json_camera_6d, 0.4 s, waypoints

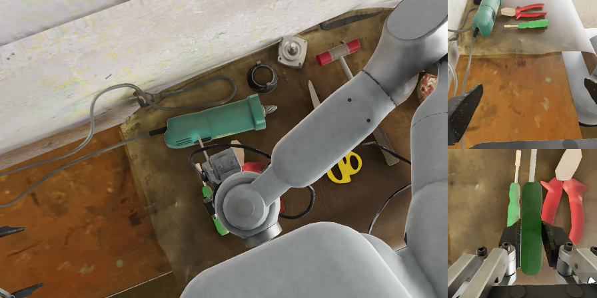R 3 93 1177, -7 6 100, 89 -44 9, 23. L -335 190 1086, 72 -16 68, 39 90 -19, 100. Camera 1292, 0 -21 -98
{"right": {"position": [0.003, 0.093, 1.177], "rotation": [-0.445, -0.895, 0.027, 0.893, -0.441, 0.091], "gripper": 0.023}, "left": {"position": [-0.335, 0.190, 1.086], "rotation": [0.579, -0.402, -0.710, 0.387, 0.901, -0.194], "gripper": 0.100}}

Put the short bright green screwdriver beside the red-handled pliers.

{"right": {"position": [0.140, 0.048, 1.205], "rotation": [-0.388, -0.921, 0.033, 0.920, -0.385, 0.078], "gripper": 0.000}, "left": {"position": [-0.335, 0.190, 1.086], "rotation": [0.578, -0.403, -0.709, 0.388, 0.901, -0.196], "gripper": 0.100}}
